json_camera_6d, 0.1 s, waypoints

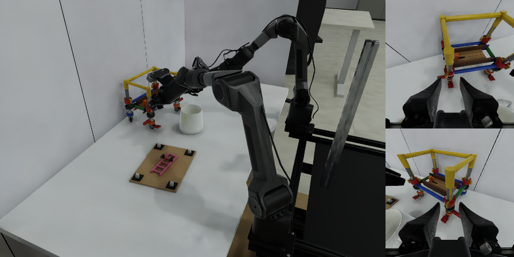R -36 -171 1234, -91 36 21, -3 -54 84, 41. L -131 -91 1087, -54 31 78, 67 -41 62, 41. Camera 643, 0 -84 -55
{"right": {"position": [-0.036, -0.171, 1.234], "rotation": [-0.415, -0.758, -0.504, -0.026, -0.544, 0.839], "gripper": 0.041}, "left": {"position": [-0.131, -0.091, 1.087], "rotation": [-0.510, -0.860, -0.013, 0.670, -0.407, 0.621], "gripper": 0.041}}

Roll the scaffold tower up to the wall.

{"right": {"position": [-0.036, -0.171, 1.234], "rotation": [-0.420, -0.756, -0.502, -0.029, -0.542, 0.840], "gripper": 0.042}, "left": {"position": [-0.139, -0.095, 1.091], "rotation": [-0.547, -0.835, -0.056, 0.601, -0.438, 0.668], "gripper": 0.042}}
